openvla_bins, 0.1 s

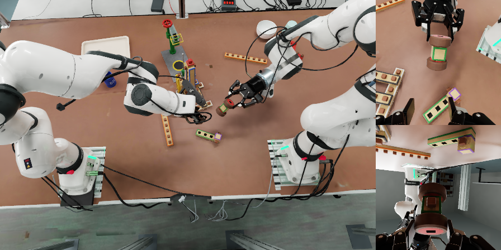R 193 -102 949, -82 55 -13, 57 78 -27, 51. L 55 -49 910, 57 12 81, 53 71 -47, 55. Camera 1030, -1 -39 -92

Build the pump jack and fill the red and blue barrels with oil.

122 131 127 123 127 132 29 128 127 128 129 129 130 155
